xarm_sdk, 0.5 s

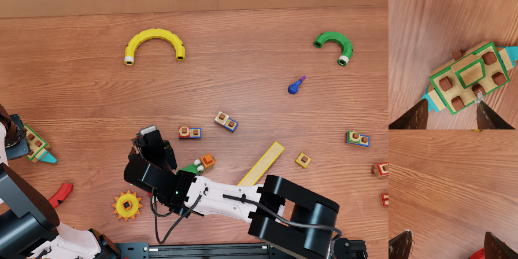R 269 156 96, 73 38 -56, 39 -91 -12, 58. L 278 485 105, 7 28 -96, 93 33 16, 39. Camera 19 24 908, 34 1 -94, -2 -100 -1
right.set_servo_cartesian([269.1, 156.0, 96.0, -168.2, -55.0, 13.3])
right.set_gripper_position(540)
left.set_servo_cartesian([277.8, 484.5, 105.1, 170.6, -13.7, 111.7])
left.set_gripper_position(364)

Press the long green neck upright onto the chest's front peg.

right.set_servo_cartesian([260.2, 75.9, 114.7, -166.9, -52.9, -6.0])
right.set_gripper_position(534)
left.set_servo_cartesian([270.5, 469.8, 113.9, 168.6, -23.7, 97.1])
left.set_gripper_position(358)
